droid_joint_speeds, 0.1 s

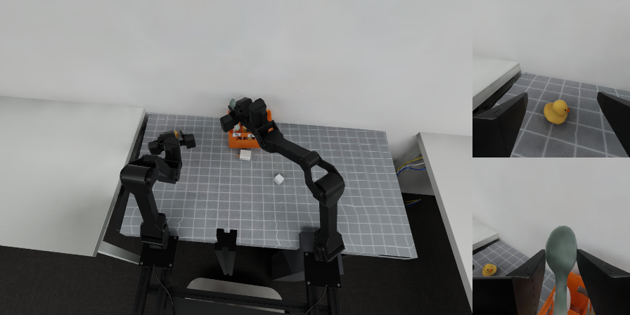R joints 37 118 84 19 0 -1, 492 67 249, 78 58 -24, 60 -80 1, 29. L joints -5 107 29 61 -22 -7, 428 330 111, 91 30 -27, 32 -95 1, 75. Camera -154 29 1009, 48 1 -88, 7 -100 2

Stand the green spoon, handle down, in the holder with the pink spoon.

[0.01, 0.06, -0.15, 0.20, 0.01, 0.00, 0.73, 0.00, 0.00, 0.00, 0.00, 0.00, 0.00, 0.13]
